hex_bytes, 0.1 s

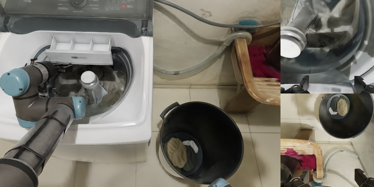R 445 495 205, 2 88 47, -100 2 1, 88. L -352 745 474, 6 73 68, -100 0 10, 88. Camera 1575, 0 91 41, 100 0 0

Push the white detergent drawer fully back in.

80080080080080080000377C7FF87C800800800000
